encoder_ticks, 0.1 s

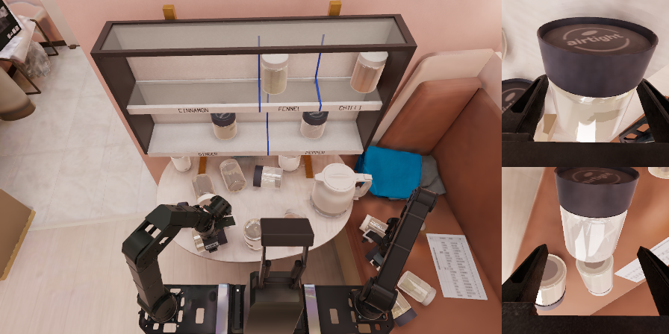R joints -32 149 -23 -49 -9 -68, 187 -499 110, 1 -25 -97, 58 -79 21, 99. L joints -38 99 -42 23 9 32, 212 193 332, 20 6 -98, -92 -33 -21, 98. Camera -173 23 1320, 57 1 -82, -1 -100 -3
1686,3741,1791,1496,1950,1272,99,1615,3177,1566,2305,2153,2409,98

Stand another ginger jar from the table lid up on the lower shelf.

1678,3811,1750,1470,1953,1270,99,1617,3189,1573,2293,2155,2407,58
